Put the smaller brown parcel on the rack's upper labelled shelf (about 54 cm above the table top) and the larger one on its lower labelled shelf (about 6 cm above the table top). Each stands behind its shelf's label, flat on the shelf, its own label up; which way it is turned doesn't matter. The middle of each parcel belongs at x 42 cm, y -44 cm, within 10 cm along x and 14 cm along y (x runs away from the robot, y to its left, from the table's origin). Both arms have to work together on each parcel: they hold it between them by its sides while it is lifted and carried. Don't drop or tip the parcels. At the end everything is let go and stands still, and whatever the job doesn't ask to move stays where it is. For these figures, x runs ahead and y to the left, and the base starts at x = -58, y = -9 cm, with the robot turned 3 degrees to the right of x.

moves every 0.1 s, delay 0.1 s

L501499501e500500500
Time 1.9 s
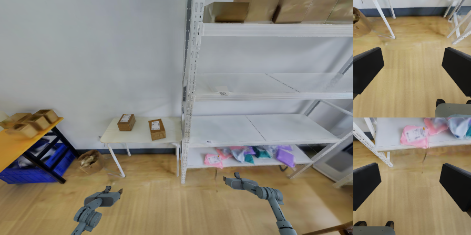C538 R597724358498581559600504497088e604656223 L395730339499579561600500501088e390655206 E500536

L505500502500498497500e500500501
L510498506502496494500e500500502
L514495510503495492500e499501504
L518492513503494490500e498501506
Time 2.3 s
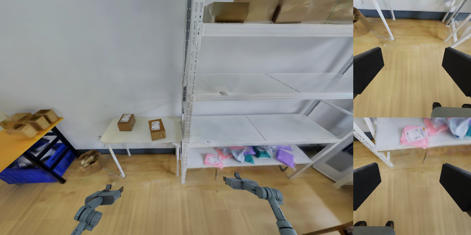C538 R597724358498581559600504497088e604656223 L397728342501577564600495505088e390655206 E500536

L521490516504492488500e497501507
L525487518505492486500e497501508
L528486518504492485500e497501509
L530484519504491483500e496501511
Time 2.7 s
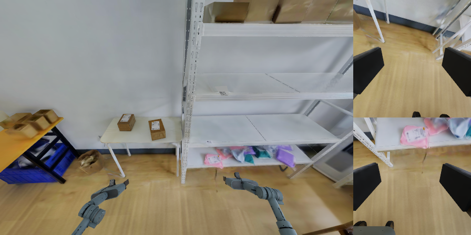C538 R597724358498581559600504497088e604656223 L406722350508571570596475515088e388656210 E500536

L532482519504491481500e496501511
L534481519504491479500e496501511
L534480518503492479500e496500512
L535479516502492478500e496500512
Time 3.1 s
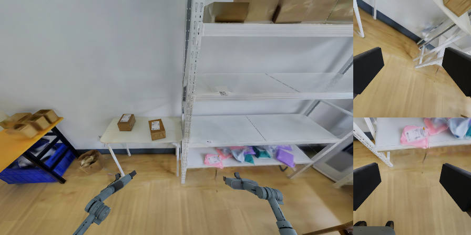C538 R597724358498581559600504497088e604656223 L420713359518562577581446524088e386656215 E500536

L535478515501493477500e495500512
L534479512500494478500e495500512
L533479510500494478500e496500511
L532481508499495479500e496500510
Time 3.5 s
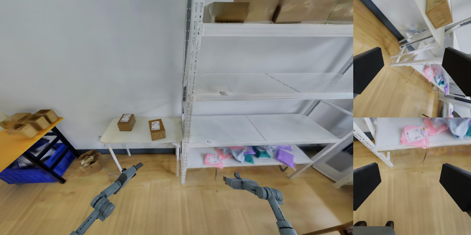C538 R597724358498581559600504497088e604656223 L434702366530551581554421530088e384656220 E500536

L530483506498496480500e497500510
L528482505498497481500e497499510
L525485503497497483500e497499509
L523486502497498485500e497499508
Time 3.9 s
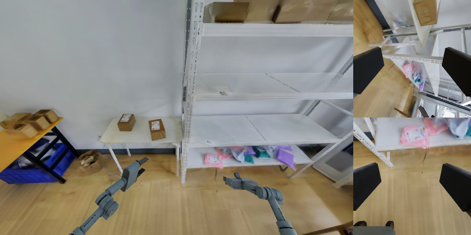C538 R597724358498581559600504497088e604656223 L446693369539542582526409533088e382656224 E500536

L519489501497499487500e498500507
L514492501498499489500e499500505
L511495500498499492500e500500504
L507499499498500496500e500500502
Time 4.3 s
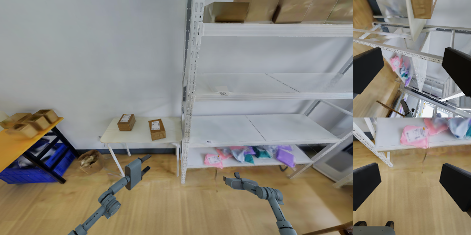C538 R597724358498581559600504497088e604656223 L453688370545536582508407536088e381655227 E500536

L503501499e501500501
L501502499
L501502499
L501502500
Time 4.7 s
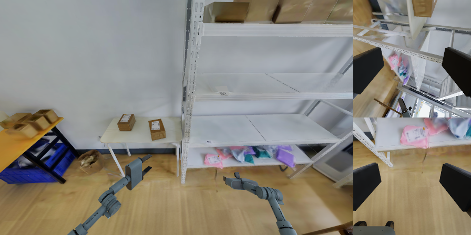C538 R597724358498581559600504497088e604656223 L454687370546536581506407537088e380655227 E500536

L501503499
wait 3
R498500500e499500500
R493501501501502502500e496500499
R487501503503505505500e493501498
R480501504503507507500e489501496
R474501504504509509500e486501496
R468500504505510511500e483501494
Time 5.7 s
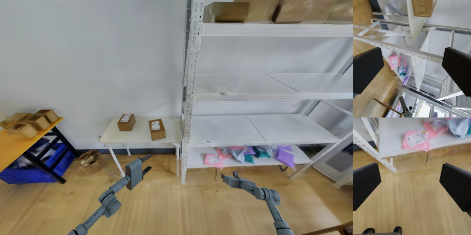C538 R592722361498578563598513488088e601657223 L454687370546536581506407537088e380655227 E500536

R463499504505511512500e480501493
R457498505506512514500e477500492
R454495504507512517500e477500491
R451492503507512518500e476499490
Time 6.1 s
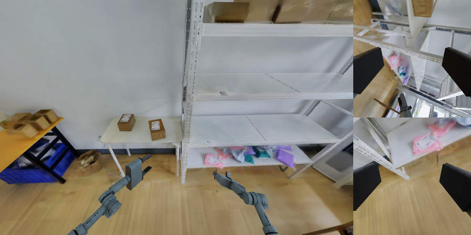C538 R576721364494570571590534473088e592657220 L454687370546536581506407537088e380655227 E500536

R447490502507512520500e474498490
R446486502507512521500e473497490
R447483500507511522500e473496490
R446480499507510522500e474495490
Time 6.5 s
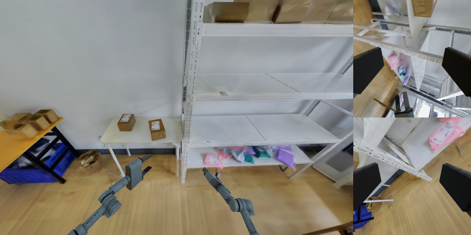C538 R554715366488558580569563464088e581656216 L454687370546536581506407537088e380655227 E500536

R447479498506510523500e475495491
R448476498506509523500e475494491
R451475496506508522500e476493491
R454474496505506521500e478493492
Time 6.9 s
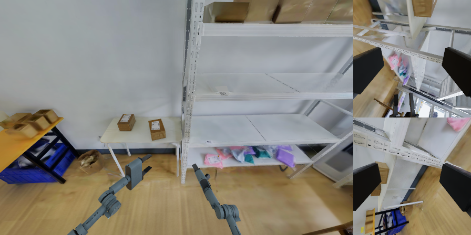C538 R532705365483544588536586464088e570654212 L454687370546536581506407537088e380655227 E500536

R458474495504505520500e480493493
R465476495504504518500e483494493
R470478496504503515500e486494494
R476483496502503513500e488495496
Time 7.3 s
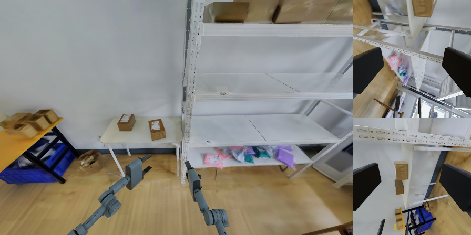C538 R515693364478532592508595469088e563651209 L454687370546536581506407537088e380655227 E500536

R483488497502502509500e493497497
R490493498501501505500e497499498
R497498499e500500499
hold
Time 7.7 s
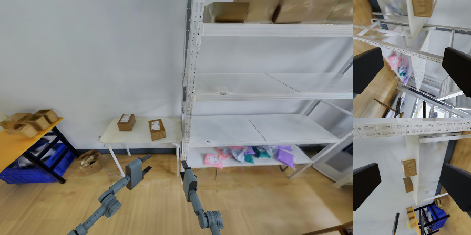C538 R509689362477527593495596471088e559650207 L454687370546536581506407537088e380655227 E500536

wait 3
B504503501
B508505501
B512508502
B516510503
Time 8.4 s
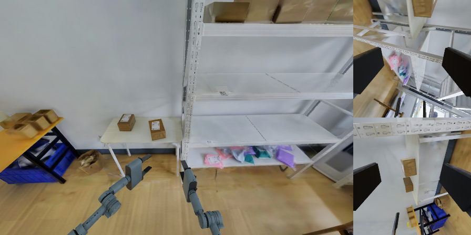C538 R509689362477527593495596471088e559650207 L454687370546536581506407537088e380655227 E500536

B517511503
B518512503
B518512503
B518512503
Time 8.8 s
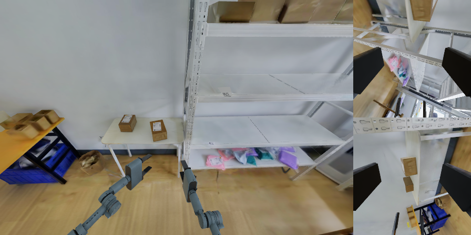C538 R509689362477527593495596471088e559650207 L454687370546536581506407537088e380655227 E500536

B518511503
B518511503
B517511503
B517511503
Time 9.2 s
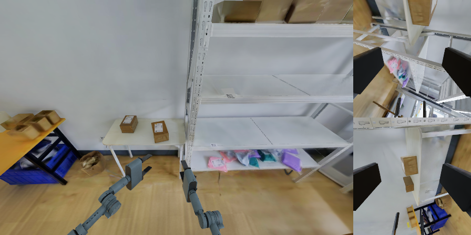C538 R509689362477527593495596471088e559650207 L454687370546536581506407537088e380655227 E500536

B517512503
B518512503
B518512503
B518511503
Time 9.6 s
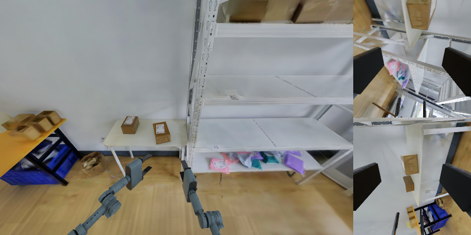C538 R509689362477527593495596471088e559650207 L454687370546536581506407537088e380655227 E500536

B518511503
B518511503
B518511503
B518512504
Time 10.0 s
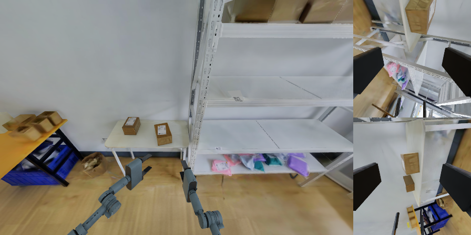C538 R509689362477527593495596471088e559650207 L454687370546536581506407537088e380655227 E500536

B518512504
B517512503
B517511503
B517511503
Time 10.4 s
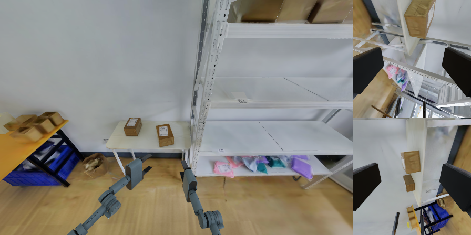C538 R509689362477527593495596471088e559650207 L454687370546536581506407537088e380655227 E500536

B518511503
B518511503
B518511503
B518511503
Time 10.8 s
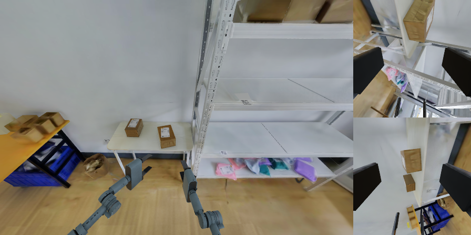C538 R509689362477527593495596471088e559650207 L454687370546536581506407537088e380655227 E500536

B518512503
B518512504
B518512504
B518511503
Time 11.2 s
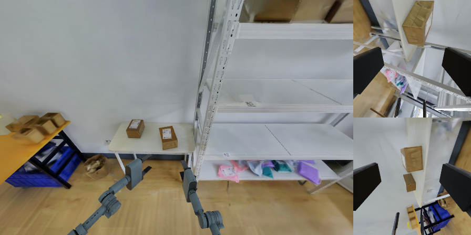C538 R509689362477527593495596471088e559650207 L454687370546536581506407537088e380655227 E500536

B518511503
B517511503
B517511503
B517511503
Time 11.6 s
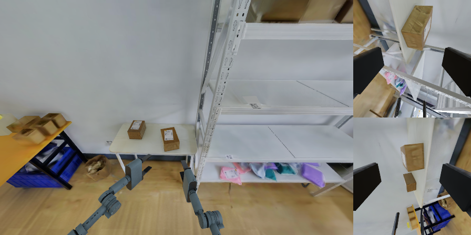C538 R509689362477527593495596471088e559650207 L454687370546536581506407537088e380655227 E500536

B518511503
B518512503
B518512503
B518512503
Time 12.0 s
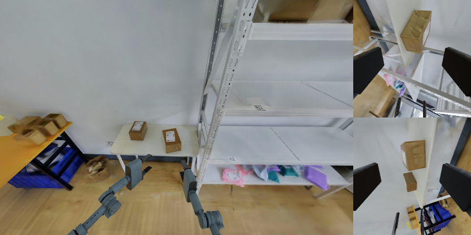C538 R509689362477527593495596471088e559650207 L454687370546536581506407537088e380655227 E500536

B518511503
B518511504
B518511504
B518511503
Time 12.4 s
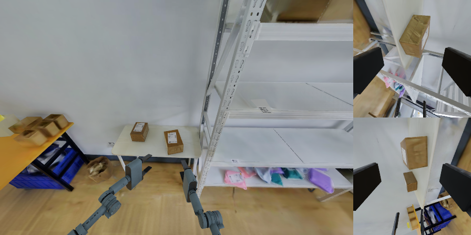C538 R509689362477527593495596471088e559650207 L454687370546536581506407537088e380655227 E500536

B518511503
B518511503
B517512503
B517512503
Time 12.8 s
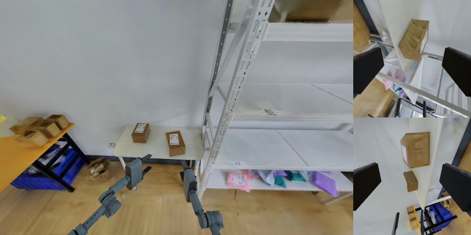C538 R509689362477527593495596471088e559650207 L454687370546536581506407537088e380655227 E500536

B517512503
B518511503
B518511503
B518511504
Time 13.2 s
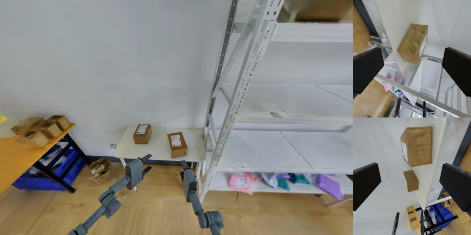C538 R509689362477527593495596471088e559650207 L454687370546536581506407537088e380655227 E500536

B518511504
B518511503
B518511503
B518511503
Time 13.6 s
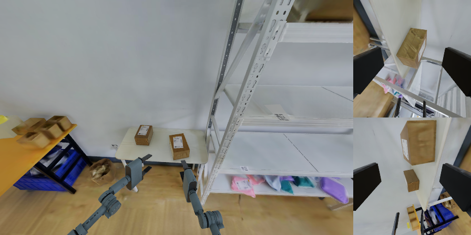C538 R509689362477527593495596471088e559650207 L454687370546536581506407537088e380655227 E500536

B518511503
B518511503
B518512503
B518512504
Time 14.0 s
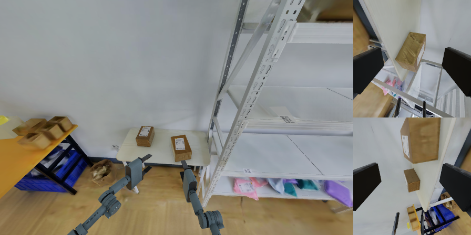C538 R509689362477527593495596471088e559650207 L454687370546536581506407537088e380655227 E500536

B518512503
B518511503
B517511503
B517511503
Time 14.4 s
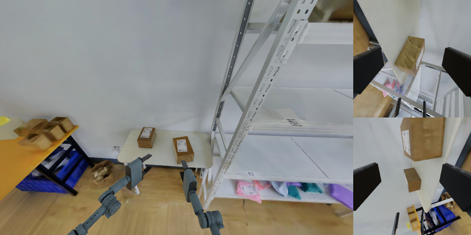C538 R509689362477527593495596471088e559650207 L454687370546536581506407537088e380655227 E500536

B517511503
B518511504
B518511503
B518511503
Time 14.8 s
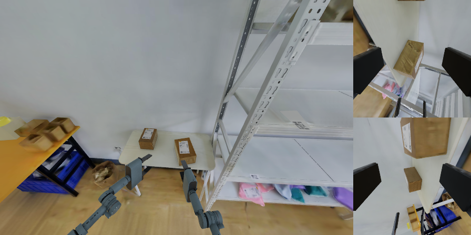C538 R509689362477527593495596471088e559650207 L454687370546536581506407537088e380655227 E500536

B518511503
B518511503
B518511503
B518511504
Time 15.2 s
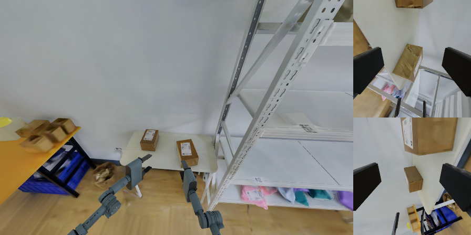C538 R509689362477527593495596471088e559650207 L454687370546536581506407537088e380655227 E500536

B518512504
B518512503
B518512503
B518511503
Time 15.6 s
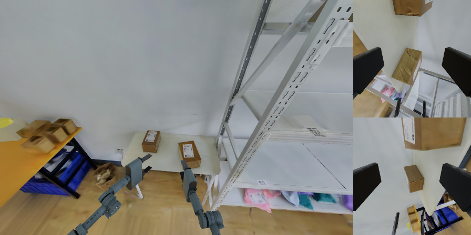C538 R509689362477527593495596471088e559650207 L454687370546536581506407537088e380655227 E500536

B518511503
B517511503
B517511503
B517511503
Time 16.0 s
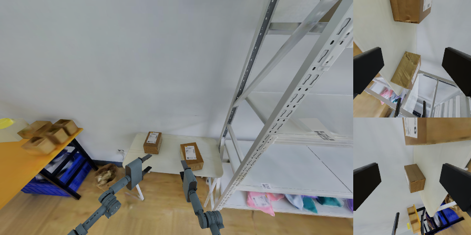C538 R509689362477527593495596471088e559650207 L454687370546536581506407537088e380655227 E500536

B518511504
B518511503
B518511503
B518511503
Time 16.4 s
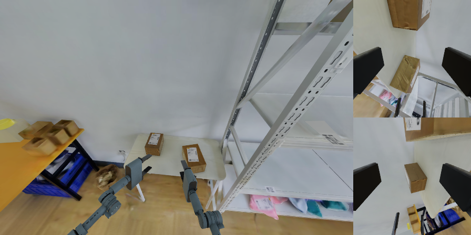C538 R509689362477527593495596471088e559650207 L454687370546536581506407537088e380655227 E500536

B518511503
B518511503
B518511504
B518511504
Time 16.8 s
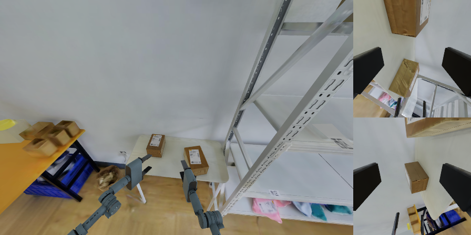C538 R509689362477527593495596471088e559650207 L454687370546536581506407537088e380655227 E500536

B518511503
B518511503
B518511503
B518511503
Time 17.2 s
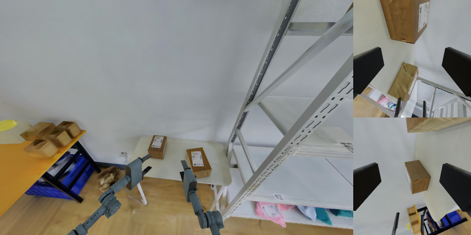C538 R509689362477527593495596471088e559650207 L454687370546536581506407537088e380655227 E500536

B518511503
B517512503
B517512503
B517511503
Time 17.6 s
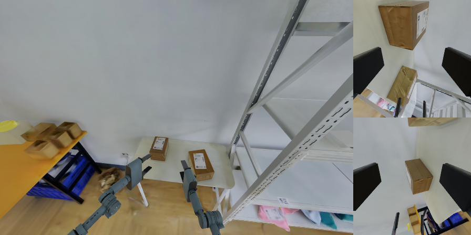C538 R509689362477527593495596471088e559650207 L454687370546536581506407537088e380655227 E500536

B518511504
B518511503
B518511503
B518511503
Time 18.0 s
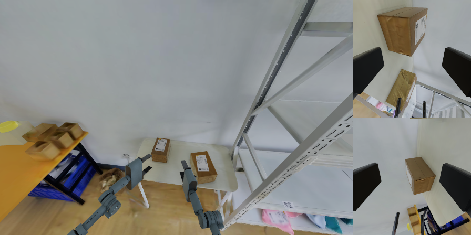C538 R509689362477527593495596471088e559650207 L454687370546536581506407537088e380655227 E500536

B518511503
B518511503
B518511503
B518511504
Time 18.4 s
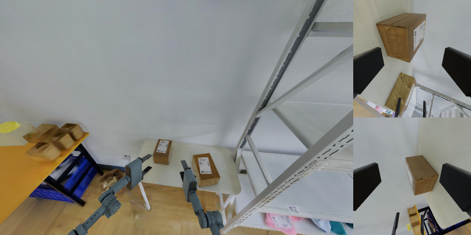C538 R509689362477527593495596471088e559650207 L454687370546536581506407537088e380655227 E500536

B518511504
B518511503
B518511503
B518511503
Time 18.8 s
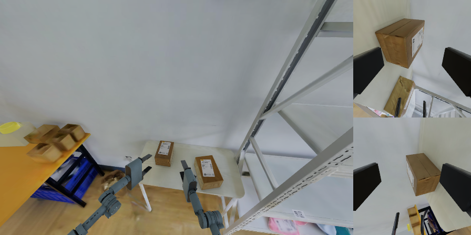C538 R509689362477527593495596471088e559650207 L454687370546536581506407537088e380655227 E500536

B518511503
B518511503
B518511503
B518511503
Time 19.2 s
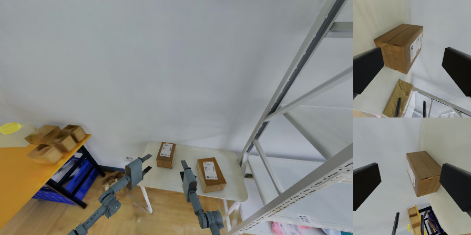C538 R509689362477527593495596471088e559650207 L454687370546536581506407537088e380655227 E500536

B517511503
B517511503
B517511504
B518511504
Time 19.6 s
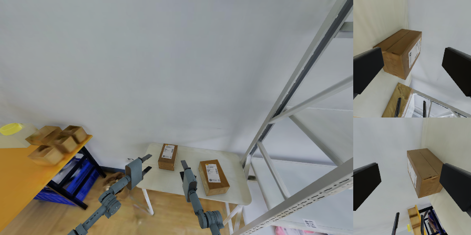C538 R509689362477527593495596471088e559650207 L454687370546536581506407537088e380655227 E500536

B518511503
B514508502
B510506502
B506503501
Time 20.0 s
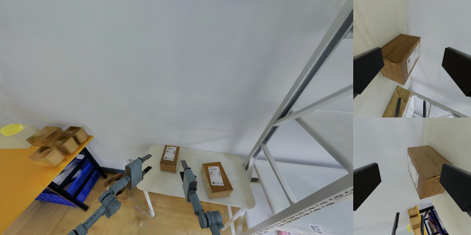C538 R509689362477527593495596471088e559650207 L454687370546536581506407537088e380655227 E500536

hold
hold
hold
R500503505500500500460 L501503505500500500460
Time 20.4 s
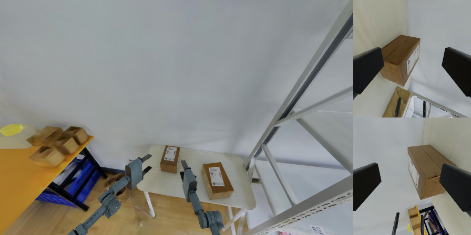C538 R509689362477527593495596471088e559650208 L454687370546536581506407537088e381655228 E500536

R501506510500500500460 L503506510500500500460
R501507511500500500465 L503508511500500500465
R501508511500500500483 L503507511500500500483
R501508512500500500493 L503507511500500500493
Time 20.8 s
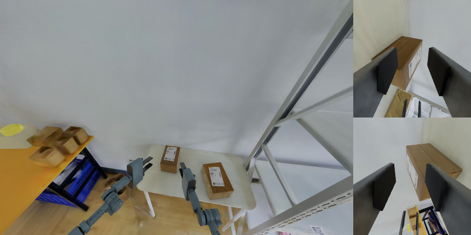C538 R507691365476527593495595471041e559650211 L455691373546536581506408538041e382655231 E500536

R501506510 L502505509
R501506509 L502506509
R501507511 L503507511
R501507512 L503507511
